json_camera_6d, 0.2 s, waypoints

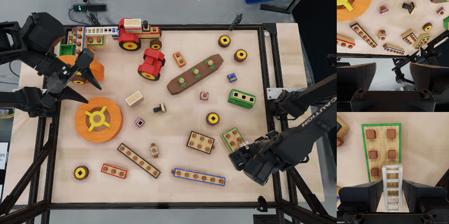R 296 142 737, -1 21 98, 89 -44 10, 31. L -223 -54 574, 63 53 57, 73 -65 -21, 54. Camera 805, 0 -20 -98
{"right": {"position": [0.296, 0.142, 0.737], "rotation": [-0.454, -0.871, 0.186, 0.891, -0.443, 0.104], "gripper": 0.031}, "left": {"position": [-0.223, -0.054, 0.574], "rotation": [-0.262, -0.546, 0.796, 0.729, -0.653, -0.208], "gripper": 0.054}}

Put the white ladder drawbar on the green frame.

{"right": {"position": [0.296, 0.142, 0.742], "rotation": [-0.452, -0.872, 0.187, 0.892, -0.442, 0.096], "gripper": 0.000}, "left": {"position": [-0.223, -0.054, 0.574], "rotation": [-0.262, -0.546, 0.796, 0.729, -0.653, -0.208], "gripper": 0.056}}
